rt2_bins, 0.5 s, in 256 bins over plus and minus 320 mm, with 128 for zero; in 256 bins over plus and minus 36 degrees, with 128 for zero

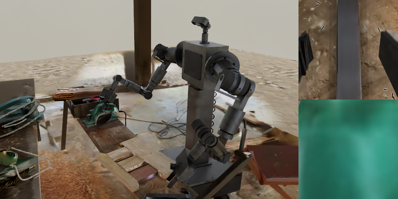R 630 -432 115, 61 21 -76, 33 -94 0, 44. L 477 641 111, 53 -21 -82, -37 -93 0, 47. Camera 939 1617 935, -32 -88 -34, -94 34 0

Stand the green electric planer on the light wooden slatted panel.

0 128 128 130 128 128 129 255 128 128 128 128 128 128 132
